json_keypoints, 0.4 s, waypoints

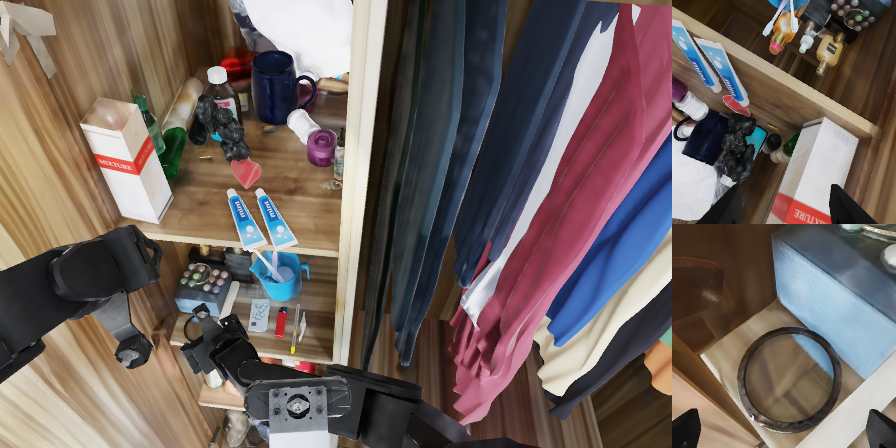R 450 214 40, 65 51 -56, 62 -79 -1, 83. L 297 194 515, 73 -17 -67, -16 90 -40, 43. Camera -70 -10 983, 66 -6 -75, -6 -100 3
{"right": {"points": [372.2, 152.6, 107.7, 418.0, 254.8, 40.7, 481.5, 173.7, 39.6]}, "left": {"points": [209.7, 213.8, 594.9, 291.6, 222.2, 502.1, 301.8, 165.1, 527.5]}}

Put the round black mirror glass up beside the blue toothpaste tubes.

{"right": {"points": [393.0, 165.8, 99.4, 438.3, 268.3, 32.1, 503.1, 186.9, 32.1]}, "left": {"points": [209.7, 213.9, 594.9, 291.6, 222.8, 501.9, 302.0, 164.5, 527.9]}}
